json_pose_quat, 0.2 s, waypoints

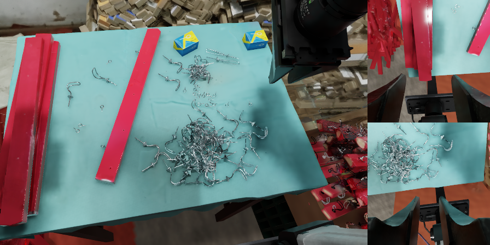R 258 -214 248, 32 -4 -95, -14 -99 -1, 25. L 260 231 246, 46 -5 -89, -8 -100 2, 58. Camera 51 -3 549, 43 -14 -89, -17 -98 7
{"right": {"position": [0.258, -0.214, 0.248], "rotation": [0.006, 0.984, -0.071, 0.162], "gripper": 0.025}, "left": {"position": [0.260, 0.231, 0.246], "rotation": [0.018, 0.971, -0.037, 0.235], "gripper": 0.058}}

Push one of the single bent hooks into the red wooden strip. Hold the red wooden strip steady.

{"right": {"position": [0.254, -0.190, 0.231], "rotation": [0.021, 0.975, -0.169, 0.144], "gripper": 0.024}, "left": {"position": [0.263, 0.212, 0.232], "rotation": [0.016, 0.956, -0.045, 0.290], "gripper": 0.057}}
